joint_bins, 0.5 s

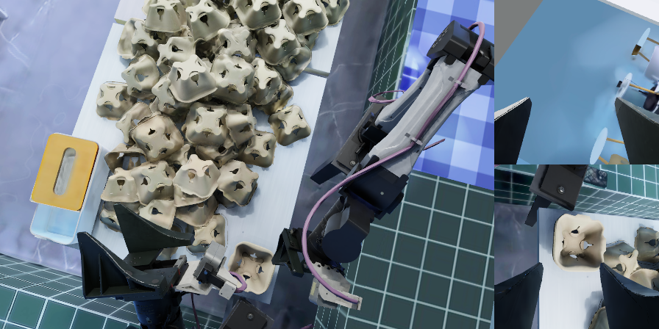R joints 91 74 49 -9 0 -29, 12 71 168, -1 83 -56, 87 29 41, 59. L joints -25 45 37 32 16 69, 276 162 427, 67 -62 39, 12 -43 -89, 86. Camera 125 58 919, 10 -14 -99, -82 -58 0

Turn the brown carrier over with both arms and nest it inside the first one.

128 130 128 130 128 130 175 128 128 128 128 128 128 254
